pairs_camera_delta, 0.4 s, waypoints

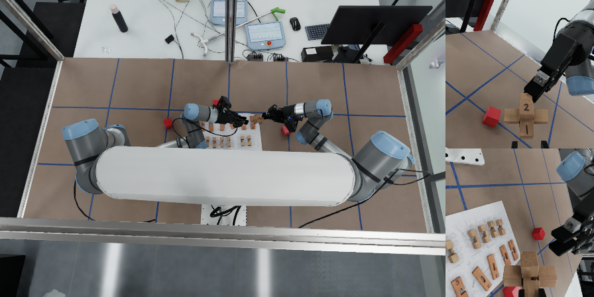R 225 -171 1414, -81 5 59, -53 -51 -68, 17. L 116 -147 1407, 88 10 46, 30 64 -70, 28. Camera 1635, -1 -30 -95

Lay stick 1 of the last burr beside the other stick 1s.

R: position x=+0 y=+0 z=+0 grip=-17 | L: position x=+41 y=+5 z=+23 rotation rx=-0.1 ry=-0.2 rz=+0.1 grip=+1
